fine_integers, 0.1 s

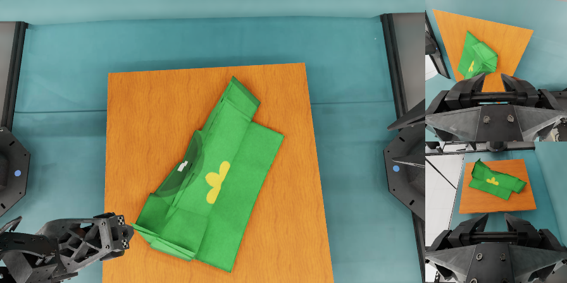R -1 -295 251, -1 74 -67, 100 1 0, 41. L -130 138 188, 14 -40 -90, -19 89 -42, 42. Camera -148 -22 781, 28 1 -96, -1 -100 -1
-68,-29476,25065,-17246,-17310,-7570,4101,-12961,13752,18760,-3254,29599,-6498,4178

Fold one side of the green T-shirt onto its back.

-76,-29489,25065,-17262,-17315,-7551,4086,-14192,13247,17869,-1945,29079,-6036,4092
